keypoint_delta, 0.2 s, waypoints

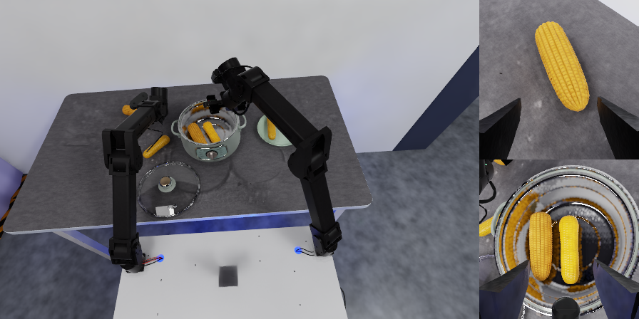R -85 630 631, -46 80 37, 86 30 42, 56. L -435 792 775, -63 58 51, 59 -8 81, 69. Camera 860, -2 83 55, 100 3 0

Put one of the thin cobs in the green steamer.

R527514502514504518511496507 L477512514502489511504509502
